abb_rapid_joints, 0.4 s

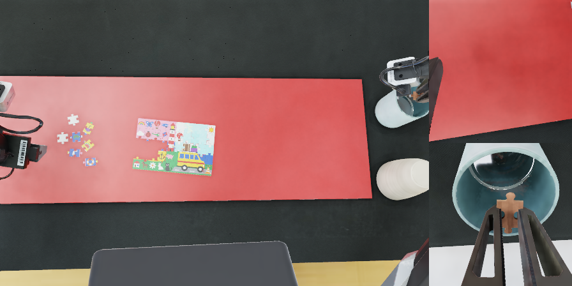R joints -18 120 -103 62 2 -103, 368 -443 133, 0 -1 -100, 100 -8 1, 14. L joints -10 101 -44 7 1 2, 308 272 82, 27 -6 -96, -21 -98 1, 95. Camera 150 -3 852, 19 -9 -98, -4 -100 8
T_ROB_R: MoveAbsJ [-17.9,119.5,-102.8,61.6,1.9,-103.1], vmax, fine, tool0;
T_ROB_R: g_MoveTo 13.6;
T_ROB_L: MoveAbsJ [-10.4,100.8,-44.1,6.8,0.9,1.9], vmax, fine, tool0;
T_ROB_L: g_MoveTo 94.6;

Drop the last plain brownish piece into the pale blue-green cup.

T_ROB_R: MoveAbsJ [-18.1,119.7,-102.9,61.8,2.4,-103.3], vmax, fine, tool0;
T_ROB_R: g_MoveTo 26.8;
